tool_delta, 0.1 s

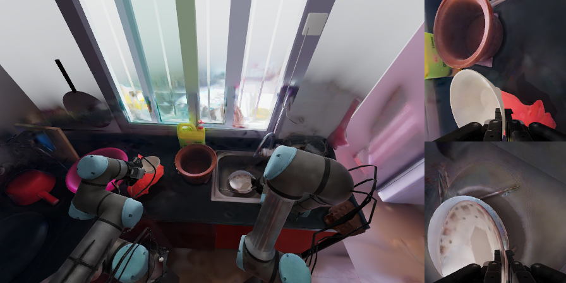R 287 1024 566, -19 94 30, 50 35 -79, 9. L -336 693 463, 12 86 50, -19 52 -84, 7. Camera 1113, 1 72 70, 100 -1 0

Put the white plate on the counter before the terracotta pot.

R500492482515500500491 L500500500500500500493
